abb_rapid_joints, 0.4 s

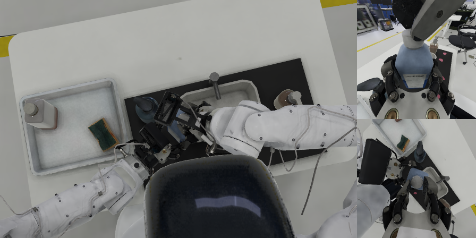R joints -13 -43 8 -132 -18 28 63, 315 -19 291, 29 46 -84, 83 -55 -1, 32. L joints 57 -44 -5 -108 52 15 20, 315 -18 215, 56 -82 -9, -83 -56 0, 72. Camera 160 20 1348, 15 -2 -99, -16 -99 0
T_ROB_R: MoveAbsJ [-13.4,-43.1,8.0,-132.4,-18.0,28.2,63.4], vmax, fine, tool0;
T_ROB_R: g_MoveTo 31.6;
T_ROB_L: MoveAbsJ [57.5,-43.6,-5.0,-108.3,52.5,15.3,20.1], vmax, fine, tool0;
T_ROB_L: g_MoveTo 72.4;

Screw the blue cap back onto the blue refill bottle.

T_ROB_R: MoveAbsJ [-13.8,-44.7,7.2,-134.0,-20.3,37.9,64.6], vmax, fine, tool0;
T_ROB_R: g_MoveTo 0.0;
T_ROB_L: MoveAbsJ [61.3,-45.8,-5.2,-110.4,53.6,25.3,18.4], vmax, fine, tool0;
T_ROB_L: g_MoveTo 32.3;
